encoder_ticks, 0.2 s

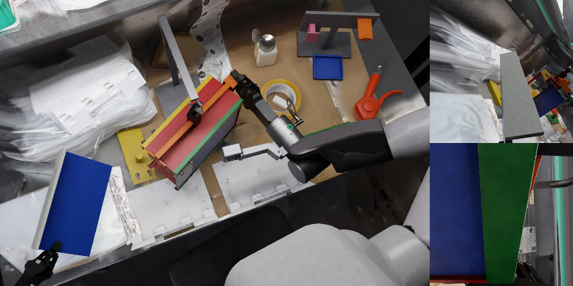R joints 51 61 -102 -120 4 51 -52, 468 -168 180, 99 12 -2, 3 -8 100, 21. L joints -69 91 119 -83 -103 -1 -67, 338 363 117, 51 -81 -28, -47 -53 70, 4. Camera 135 75 1077, 24 -13 -96, -49 -87 0
2626,2739,889,687,2092,2628,1460,21,1268,3087,3399,1109,875,2041,1291,4

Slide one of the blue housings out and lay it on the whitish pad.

2626,2739,889,687,2092,2628,1460,0,1294,3067,3427,1133,787,2077,1271,0
